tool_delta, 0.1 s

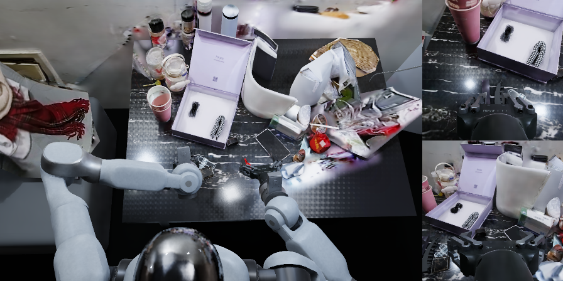R 181 1197 422, -12 56 82, 99 2 14, 102. L -73 1306 439, -5 86 51, 99 0 11, 33. Camera 1371, 2 93 37, 100 -2 0

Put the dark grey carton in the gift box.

L491493500501499498499
